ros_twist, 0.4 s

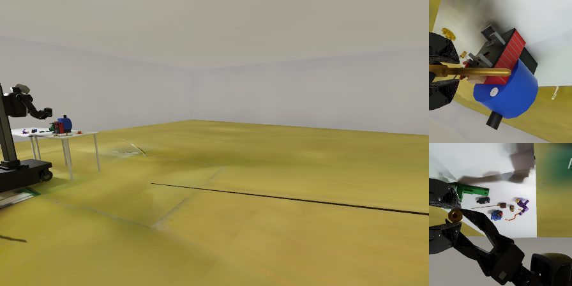R 320 51 270, 16 90 -41, 7 41 91, 20. L 343 82 259, 48 -74 -47, 59 -13 80, 24. Camera -1644 -3842 562, 90 38 -21, 39 -92 0

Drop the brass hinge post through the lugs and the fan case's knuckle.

right_twist: {linear: {x: 0.000, y: 0.000, z: 0.000}, angular: {x: 0.00, y: 0.00, z: 0.00}}
right_gripper: {position: 0.000}
left_twist: {linear: {x: -0.038, y: 0.057, z: 0.037}, angular: {x: 0.00, y: 0.00, z: 0.00}}
left_gripper: {position: 0.024}
